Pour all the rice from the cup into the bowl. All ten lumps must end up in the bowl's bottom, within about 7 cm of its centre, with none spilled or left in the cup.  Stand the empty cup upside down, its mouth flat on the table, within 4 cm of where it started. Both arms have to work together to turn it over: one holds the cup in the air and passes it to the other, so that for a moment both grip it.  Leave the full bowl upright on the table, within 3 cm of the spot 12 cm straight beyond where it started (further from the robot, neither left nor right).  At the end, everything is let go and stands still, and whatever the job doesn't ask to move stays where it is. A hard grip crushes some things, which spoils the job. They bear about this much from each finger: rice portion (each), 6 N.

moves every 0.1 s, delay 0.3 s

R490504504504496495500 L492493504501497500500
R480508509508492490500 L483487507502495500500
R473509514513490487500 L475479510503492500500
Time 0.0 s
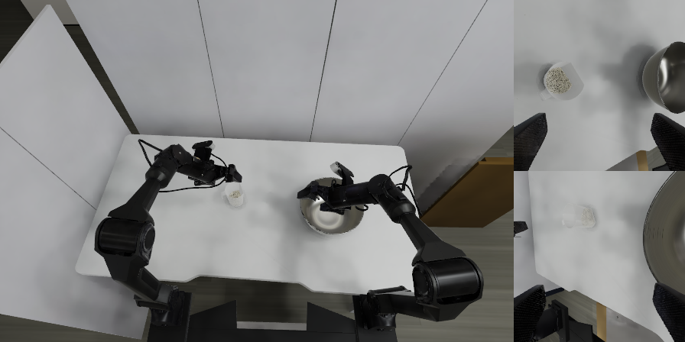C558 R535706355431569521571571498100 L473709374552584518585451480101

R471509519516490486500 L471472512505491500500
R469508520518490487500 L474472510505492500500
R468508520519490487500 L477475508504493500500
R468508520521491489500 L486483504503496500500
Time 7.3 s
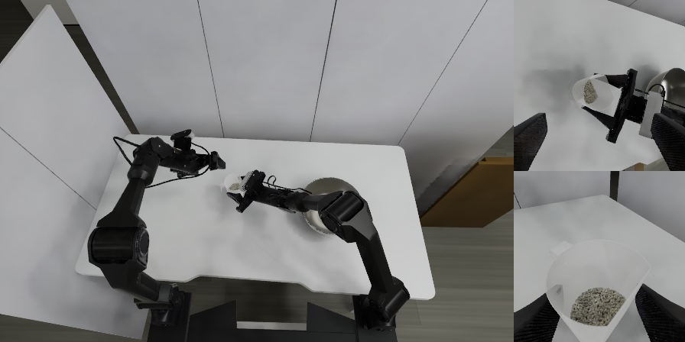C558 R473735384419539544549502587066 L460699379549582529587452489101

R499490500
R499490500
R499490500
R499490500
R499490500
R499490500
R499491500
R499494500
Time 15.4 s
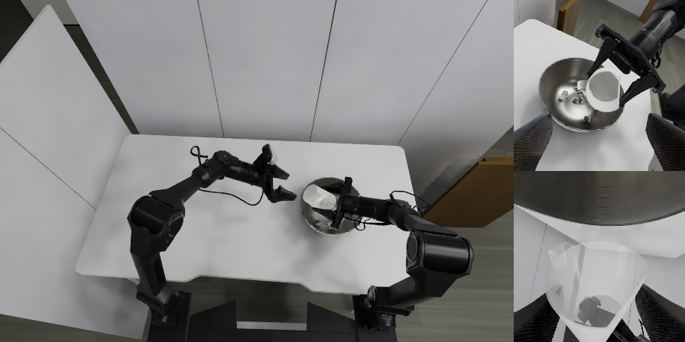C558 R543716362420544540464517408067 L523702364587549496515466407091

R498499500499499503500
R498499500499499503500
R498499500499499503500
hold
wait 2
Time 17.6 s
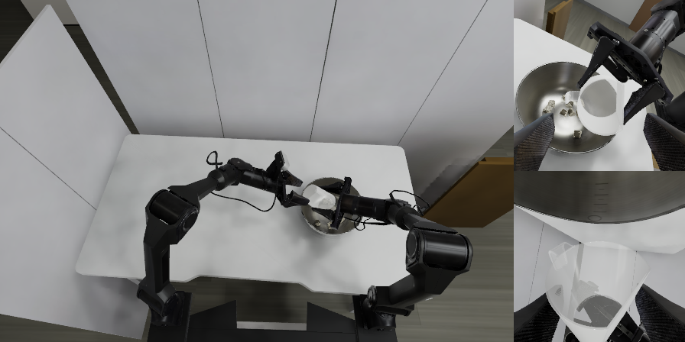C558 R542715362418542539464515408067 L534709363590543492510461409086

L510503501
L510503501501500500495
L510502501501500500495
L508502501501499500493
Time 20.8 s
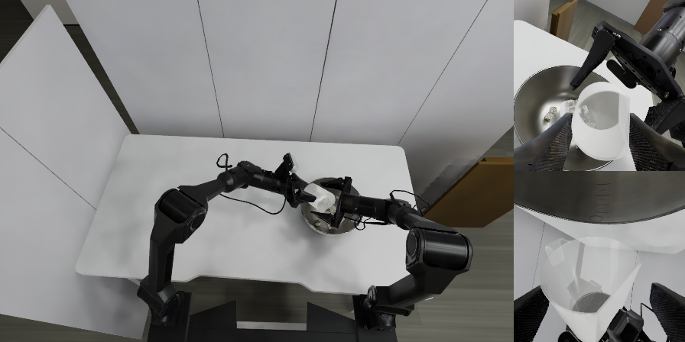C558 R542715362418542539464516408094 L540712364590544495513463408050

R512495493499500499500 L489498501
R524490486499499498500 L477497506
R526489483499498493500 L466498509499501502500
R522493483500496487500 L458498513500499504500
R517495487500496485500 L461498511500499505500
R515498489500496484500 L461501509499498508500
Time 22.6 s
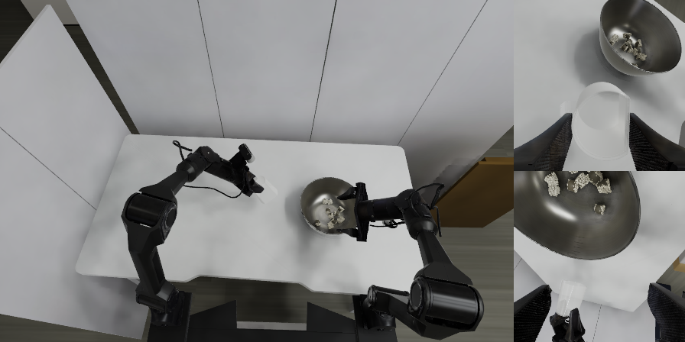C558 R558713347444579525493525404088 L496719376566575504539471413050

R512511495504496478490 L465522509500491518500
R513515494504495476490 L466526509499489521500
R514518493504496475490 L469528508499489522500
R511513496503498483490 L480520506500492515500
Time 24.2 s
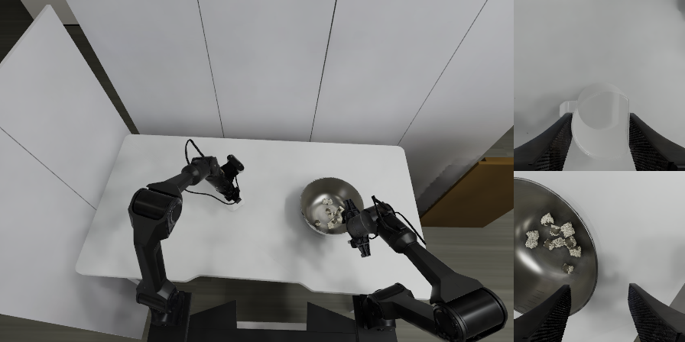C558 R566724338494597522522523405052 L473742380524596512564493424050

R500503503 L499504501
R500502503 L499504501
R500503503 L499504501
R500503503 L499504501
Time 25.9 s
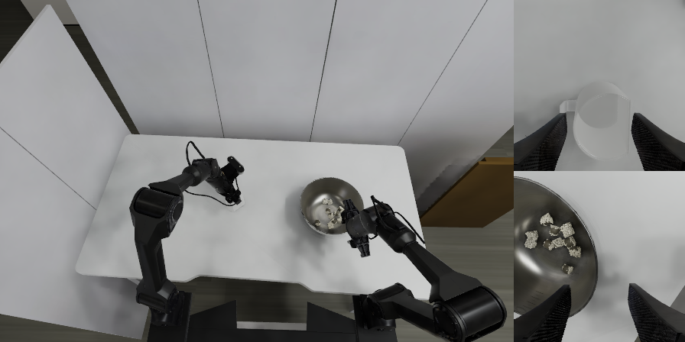C558 R566725338494597522522522405052 L473744381524596512564494423062

R499521510503499499500 L490459495
R500516508503499499500 L490460497
R501512506 L492469499
R500510505501499500483 L494482499
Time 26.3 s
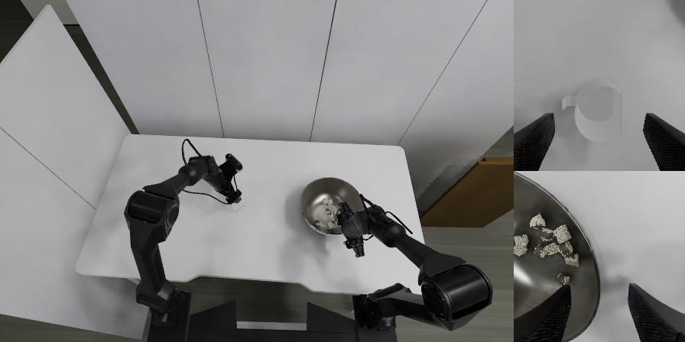C558 R565735341494598521522522405052 L472737379525596513563494423085

R500510504501499500483 L495492500
R500508504501499500460 L496497502
R501506503501499500463 L496497502
R501504502501499500479 L497497503
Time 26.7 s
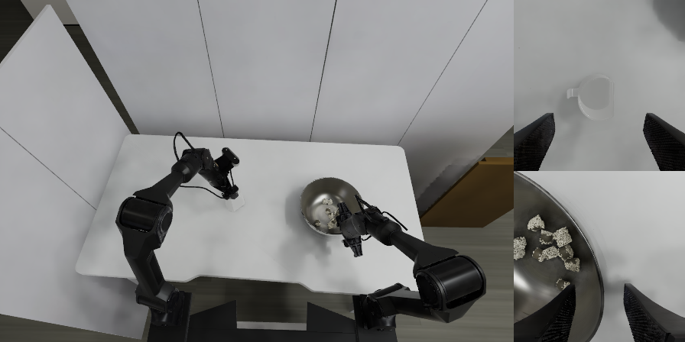C558 R565739342494597522523523405040 L471728378525596512563493422085

R501503502 L497497502
R500502502 L497497503
R500502502 L497497503
R500497502 L497497503
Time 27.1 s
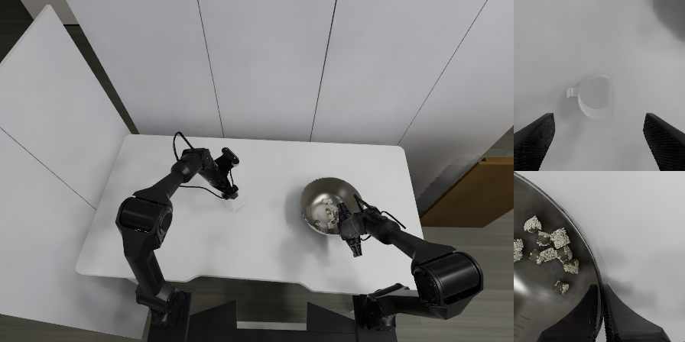C558 R565740343494597522523522405004 L471728378525596512563493423085

R500492502 L497497502
R500488502 L497497502
R500485503 L497498502
R499484506504499500496 L497498502
R497484509505499501496 L498498502
R496483512506500502497 L498498502
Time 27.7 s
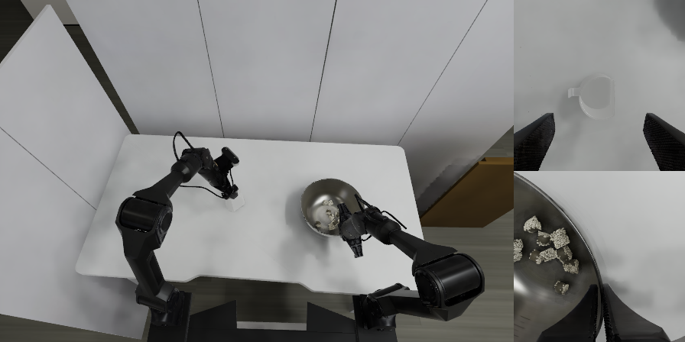C558 R565739341495598519523519405004 L470728378525596512563493423085

R497482513506499502497 L498498502
R497483512506499502497 L498498502
R496487511506499501497 L498498501
R496490511506499501497 L498498501
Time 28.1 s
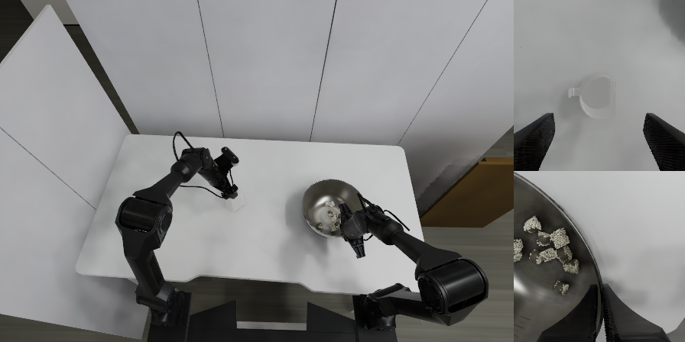C558 R566736340496598517523518404004 L470728378525596512563493423085

R497491511506500502497 L498498501
R497491512506499502497 L499498501
R497491512506499501497 L499498501
R497491511506499501497 L499498502
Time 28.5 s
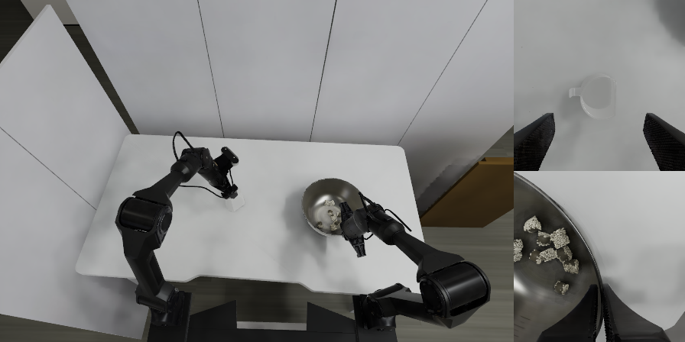C558 R566735340496598517523518404004 L470728379525596512563493423085

R497491512506500502497 L499498501
R497492512506500502497 L499498501
R497492512506499501497
R496492512506499501497
R496491512506500502497
R497492512506500502497
R497492512506499501497
R497492512506499501497
R497492512506500502497
R497492512506500502497
R497492522506499501497
R497492532506499501497
R497493545506499501497
R497494551506499502497
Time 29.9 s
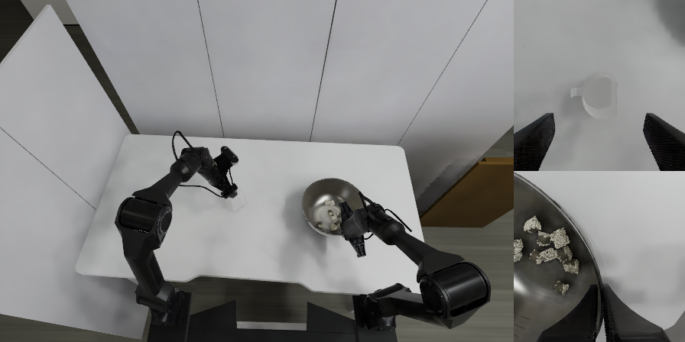C558 R566735340496598517523518404004 L470728379525596513564494423085

R497495541506499502497
R497496542506499502497
R497498545506499501497
R498498543506499501497
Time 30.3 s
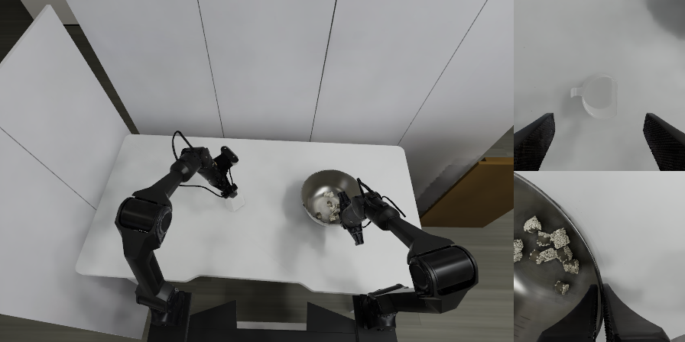C558 R566735349496598517523518404004 L470728379525596513564494423085

R498499540507499501497
R498501536507500502497
R498501534507500502497
R498500531507499502497
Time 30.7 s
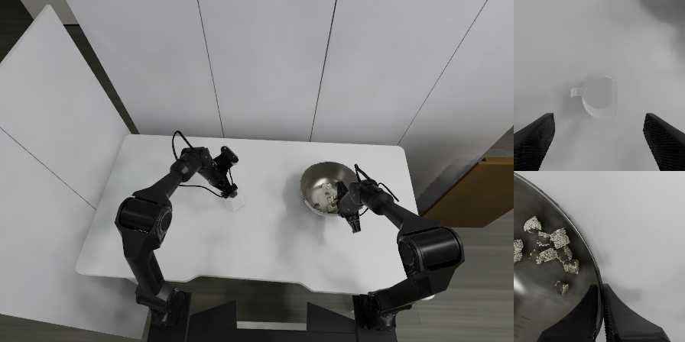C558 R566736359496599516523517404004 L470728379525596513564494423085

R498497526507499501497
R499499521506499501497
R499501518506500501497
R499503517505500501497
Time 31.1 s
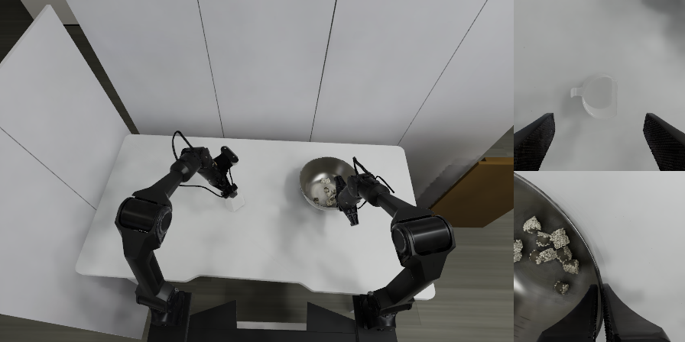C558 R566739366495598517523518404004 L470728379525596513564494423085

R499505515505500501497
R500506514504500500497
R500506512504499500497
R501505510503499500497
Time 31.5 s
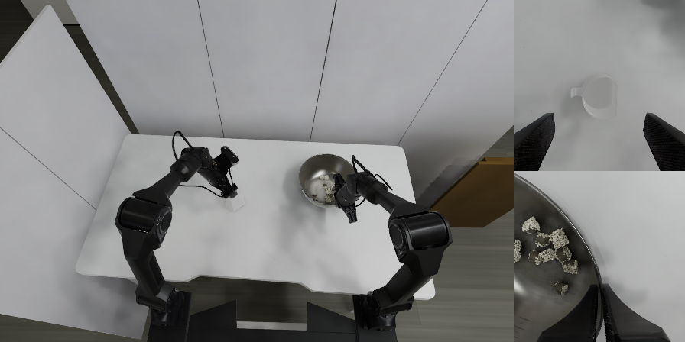C558 R565740369495598519523520405004 L470728379525596513564494423085

R501504508
R501504506
R501504506
R501504506
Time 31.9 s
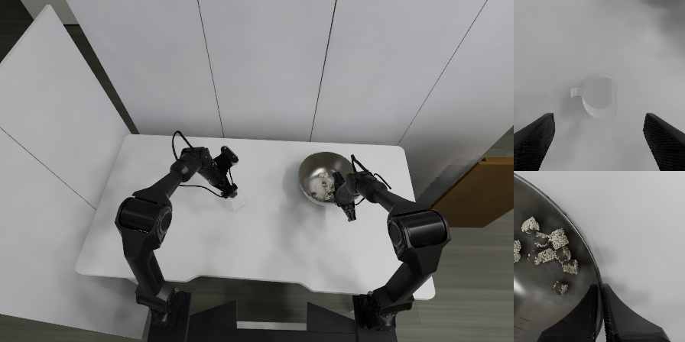C558 R565740371494598521523522405004 L470728379525596513564494423085

R501504505
R501504505
R501504505
R501504505
R501504505
R501504504
R502504504
R502504502
R502503501
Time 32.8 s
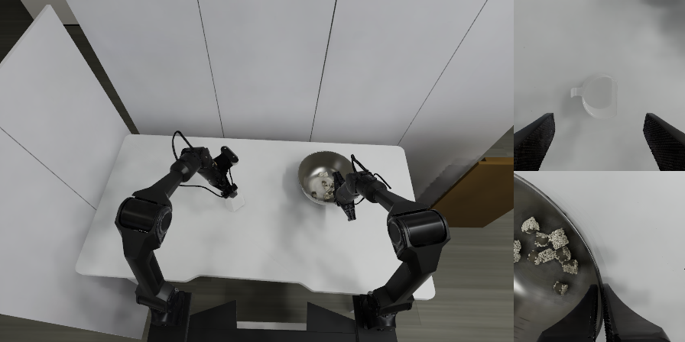C558 R565740371494597522523523405004 L470728379525596513564494423085

R502503501
R501503501
R501503500
R502503500
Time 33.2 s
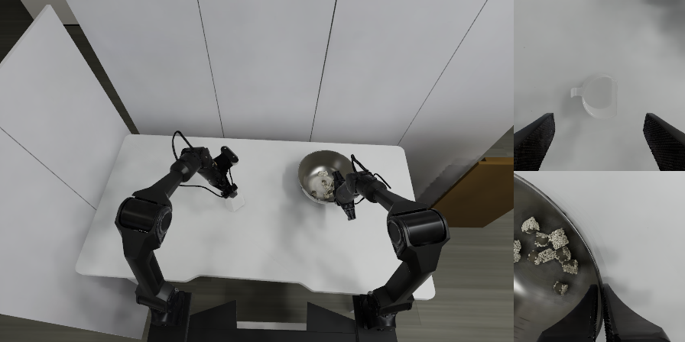C558 R565740372494597523523523406004 L470728379525596513564494423085

R502503501
R501503501
R501503500
R502503500
R502503500500500500537
R501503501500500500537
R501503500500500500526
R501501500500500500506
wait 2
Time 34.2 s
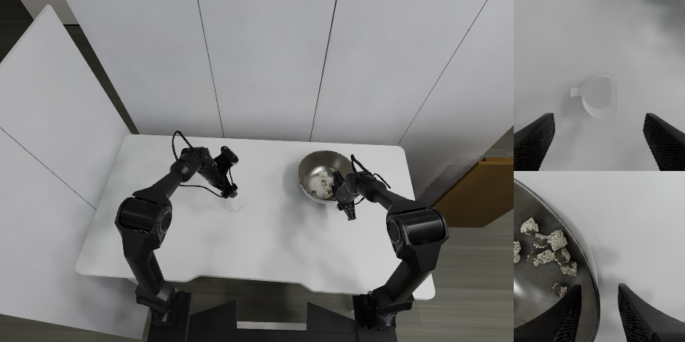C558 R565741372494597522523523406033 L470728379525596513564494423085

hold
R501487498501500500507
R501476495501500500507
R502463493500500500511
R502454492500500500508
R502451494500500500510
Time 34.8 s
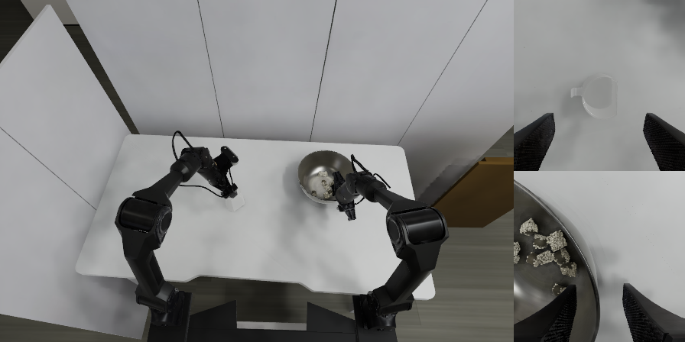C558 R565741372494597523523523406044 L470728379525596513564494423085

R501450494500500500507
R501466495
R501481496
R500492497
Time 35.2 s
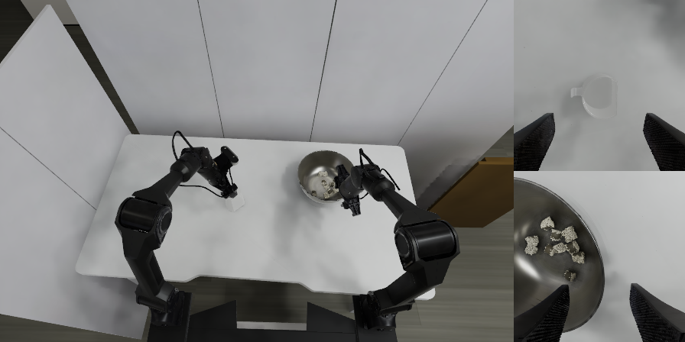C558 R566729371494597523523524406055 L470728379525596513564494423085

R500494499
R500493500
R500494500
R500493500
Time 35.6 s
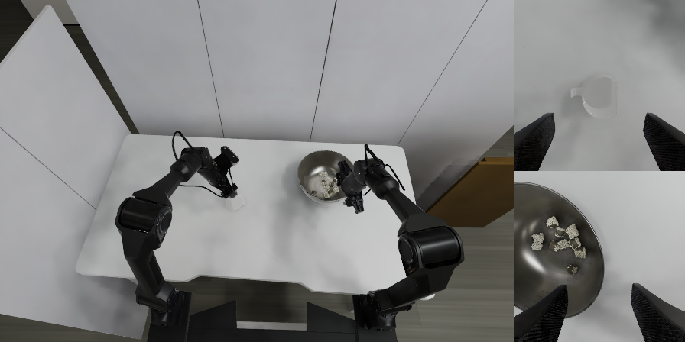C558 R566722370494597522523523405058 L470728379525596513564494423085

R500494500
R500494500
R500494500
R500494499
R500494500
R500495500
R500495500
R500495499
R500495499
R500496499
R500496499
R500496499
R500496499
R500496499
R500497499
R500498500
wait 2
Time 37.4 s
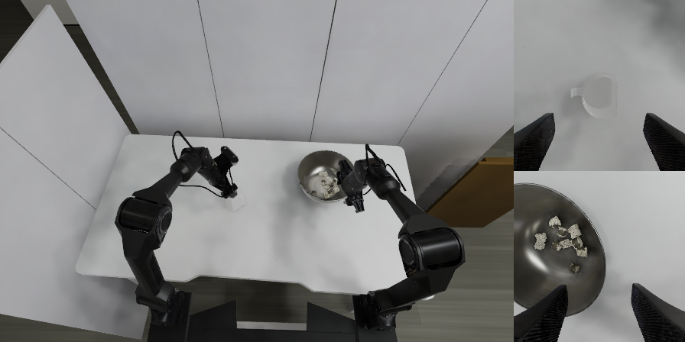C558 R566721370494597523523524406058 L470728379525596513564494423085

hold
hold
hold
hold
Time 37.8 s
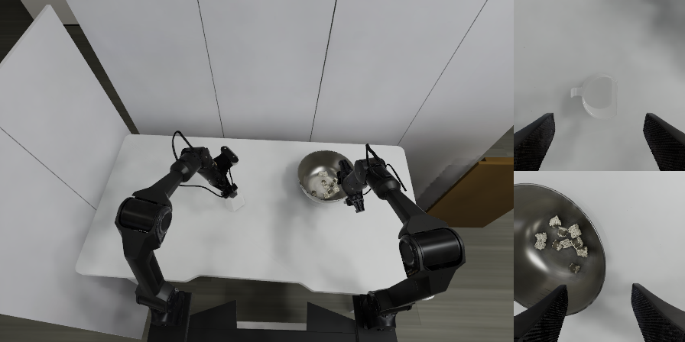C558 R566721370494597523523524406058 L470728379525596513564494423085

hold
hold
hold
hold
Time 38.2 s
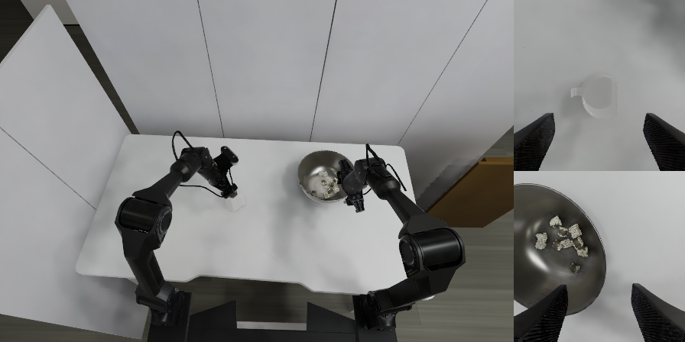C558 R566721370494597523523524406058 L470728379525596513564494423085

hold
hold
hold
hold
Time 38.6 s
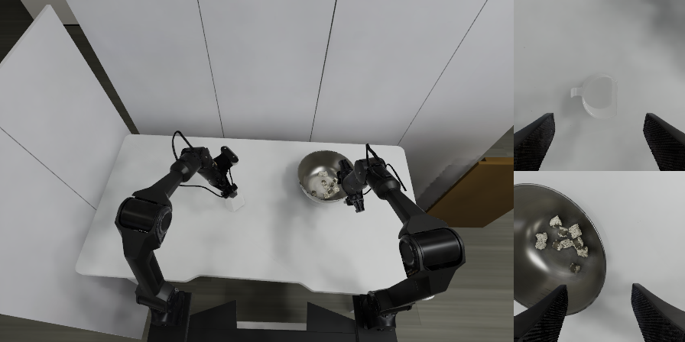C558 R566721370494597523523524406058 L470728379525596513564494423085

done
